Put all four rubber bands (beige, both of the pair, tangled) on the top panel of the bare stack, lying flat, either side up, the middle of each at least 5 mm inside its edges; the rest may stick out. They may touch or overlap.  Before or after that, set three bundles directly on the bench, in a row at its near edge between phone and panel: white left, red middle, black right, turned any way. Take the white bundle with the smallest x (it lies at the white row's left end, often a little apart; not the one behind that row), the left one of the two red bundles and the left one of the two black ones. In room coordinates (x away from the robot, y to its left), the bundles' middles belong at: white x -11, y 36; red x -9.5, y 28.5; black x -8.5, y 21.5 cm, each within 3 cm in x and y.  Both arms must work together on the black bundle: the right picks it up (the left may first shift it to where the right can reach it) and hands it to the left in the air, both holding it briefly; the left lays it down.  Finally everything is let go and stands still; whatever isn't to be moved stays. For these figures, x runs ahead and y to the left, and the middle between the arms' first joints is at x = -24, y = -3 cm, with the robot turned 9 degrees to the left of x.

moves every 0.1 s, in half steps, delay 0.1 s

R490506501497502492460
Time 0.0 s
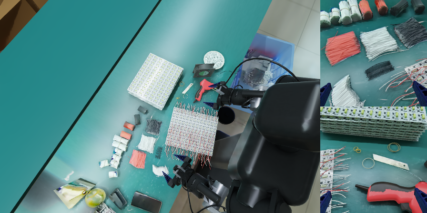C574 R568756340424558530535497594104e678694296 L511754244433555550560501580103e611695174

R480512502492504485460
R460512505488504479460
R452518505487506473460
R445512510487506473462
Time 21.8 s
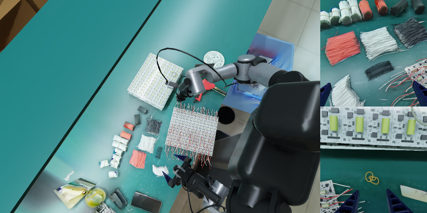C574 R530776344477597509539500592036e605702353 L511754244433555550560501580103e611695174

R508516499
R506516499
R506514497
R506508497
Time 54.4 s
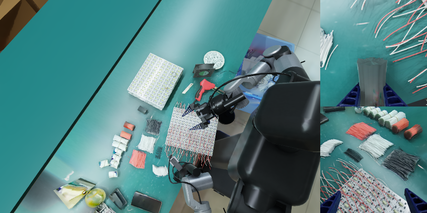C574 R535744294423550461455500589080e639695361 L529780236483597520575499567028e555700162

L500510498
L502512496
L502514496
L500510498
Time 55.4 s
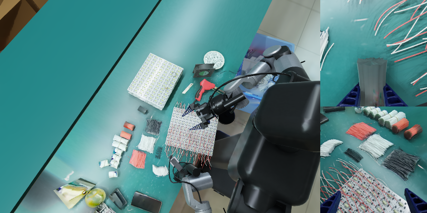C574 R535744294423550461455500589080e639695361 L529783235483597520575499567029e556700162

L500500500500500500513
hold
hold
hold
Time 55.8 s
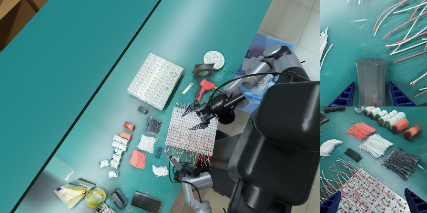C574 R535744294423550461455500589080e639695361 L529784236483597520575499567044e555700162

hold
L494474503
L493450505
L482444516502498502495
L476450519502496502495
L463464526502494502500
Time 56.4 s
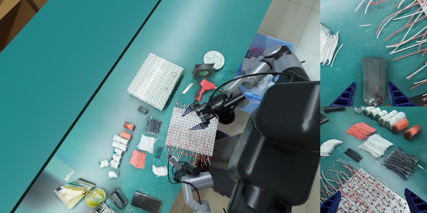C574 R535744294423550461455500589080e639695361 L527775236483597519574500568041e552700163

L455478529502494504500
L452490534502492504500
L453496532502492502500
L452498534502492502500
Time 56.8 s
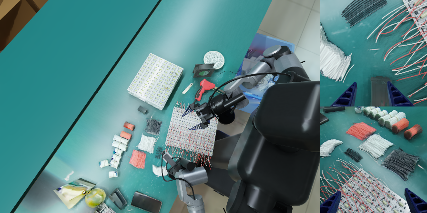C574 R535744294423550461455500589080e639695361 L518771242480596519570501571040e546703168

L451500532502490502500
L452498534502490502500
L451498532502490502500
L450498534502490502500
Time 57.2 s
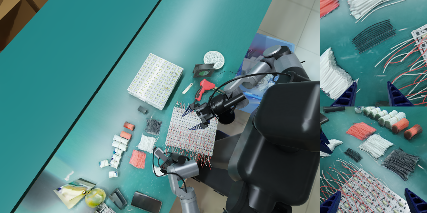C574 R535744294423550461455500589080e639695361 L508771248478596518565501576040e541706176

L451498532502490502500
L451498532502492502500
L451500532502492500500
L452498534502492502500
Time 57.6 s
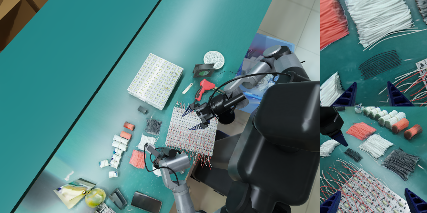C574 R535744294423550461455500589080e639695361 L498771254475595518560501580040e536708183

L452498534502490502500
L451498532502490502500
L449498532502490502500
L449498532502492502500
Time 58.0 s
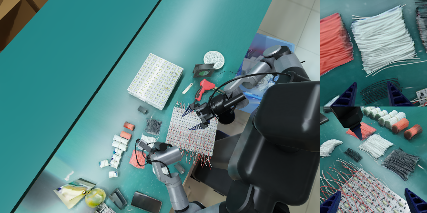C574 R535744294423550461455500589080e639695361 L488771261473595517555501584040e531708192

L450498534502492502500
L451498532502490502500
L451496532502490504500
L451498532502492504500
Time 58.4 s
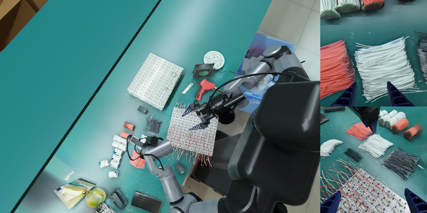C574 R535744294423550461455500589080e639695361 L478771267470594516549501587040e526707200

L452498534502492502500
L451498532502490502500
L449498532502490502500
L459500527502494502500
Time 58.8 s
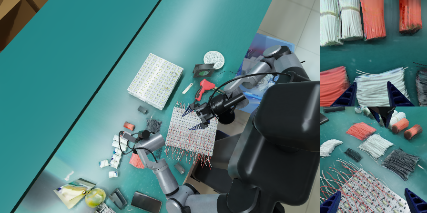C574 R535744294423550461455500589080e639695361 L467770273468593515543500590040e523705209

L468498522500496502500
L474500517500496500500
L474500519502496500500
L476502517
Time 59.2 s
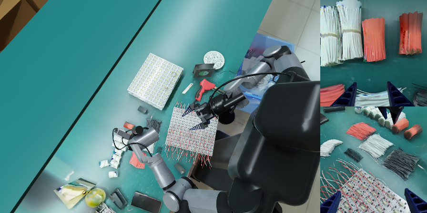C574 R535744294423550461455500589080e639695361 L460770277466593514540500592040e520702216

L478504519500496500500
L487502512
L489502509
L487504510502498502500
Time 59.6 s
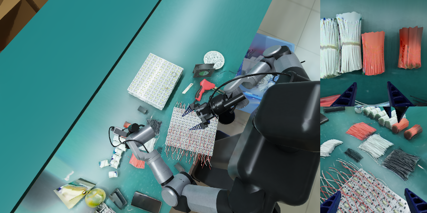C574 R535744294423550461455500589080e639695361 L456771279466593514538500593040e519700220

L487502514
L493502509
L493502507
L493504507
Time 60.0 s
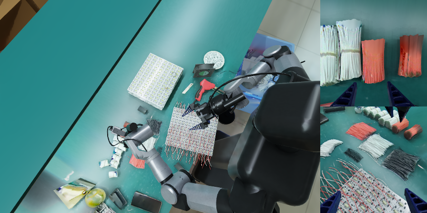C574 R535744294423550461455500589080e639695361 L454772281465593514537500593040e518699223

L493504509
L493504511
L493504509
L497502506
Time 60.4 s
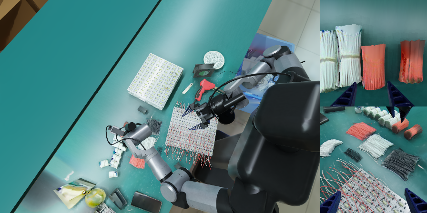C574 R535744294423550461455500589080e639695361 L452773281465593514537500593040e518698224

L500500504
L503498506
L503498506
L503498506
L503500506
L502500504
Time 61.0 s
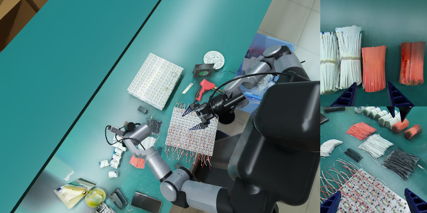C574 R535744294423550461455500589080e639695361 L452773282465593514537500593040e517698225

hold
hold
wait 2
L498510504
L495522507
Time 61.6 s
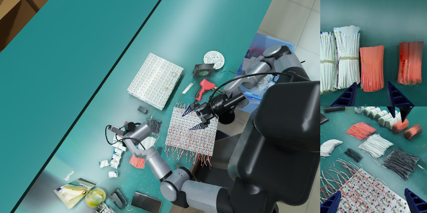C574 R535744294423550461455500589080e639695361 L452773282465593514537500593040e518698226

L494526505
L492526501
L492524503
L494522505
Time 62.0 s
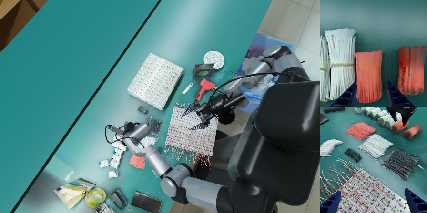C574 R535744294423550461455500589080e639695361 L451778284465593515537499593040e518697229

L496514502
L498510502
L498512504
L501512506
